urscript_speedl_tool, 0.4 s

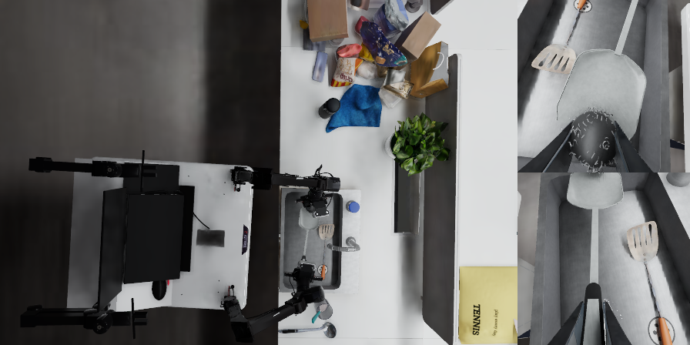R 227 1858 -428, 9 72 68, 99 1 -15, 20. L 264 1867 -188, -5 73 -68, -97 -20 -14, 38. Camera 2000, 1 100 -1, 100 -1 0

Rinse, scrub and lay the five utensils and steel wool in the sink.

speedl(in_tool([0.000, 0.001, 0.002, 0.00, 0.00, 0.00]), a=5) # right
rq_move(255) # right
speedl(in_tool([0.087, 0.032, 0.078, -0.19, -0.04, 0.29]), a=5) # left
rq_move(255) # left
